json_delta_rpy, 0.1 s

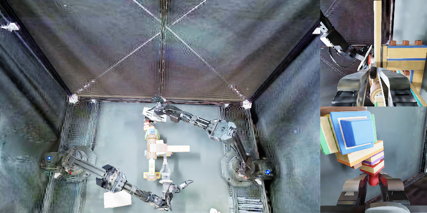R 254 76 97, 5 50 -87, 10 86 50, 14. L 5 -37 130, 100 -3 0, 0 1 -100, 10. Camera -220 6 1246, 44 0 -90, 3 -100 2

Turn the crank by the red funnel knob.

{"right": {"position": {"x": 0.1, "y": 0.4, "z": 0.9}, "grip": 0.00}, "left": {"grip": 0.00}}
